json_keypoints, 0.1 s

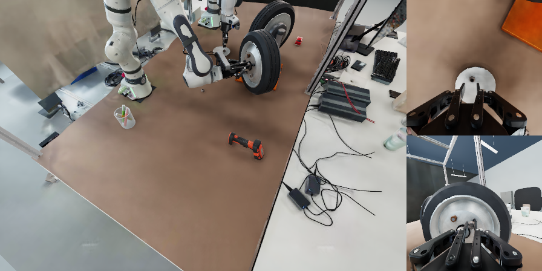R 607 -254 239, 65 76 1, 76 -64 -13, 20. L 281 163 62, 0 -4 -100, 55 -83 4, 34. Camera 853 -1130 863, -29 48 -83, 87 50 -2
{"right": {"points": [529.6, -345.4, 238.3, 592.2, -241.2, 241.8, 622.3, -266.7, 236.6]}, "left": {"points": [280.9, 168.0, 182.2, 296.1, 140.4, 63.3, 266.4, 185.0, 61.3]}}

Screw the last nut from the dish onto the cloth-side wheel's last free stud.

{"right": {"points": [530.8, -343.4, 237.2, 604.8, -248.4, 238.4, 619.5, -262.0, 236.6]}, "left": {"points": [286.3, 161.4, 173.6, 300.8, 138.6, 53.5, 270.3, 183.6, 53.6]}}
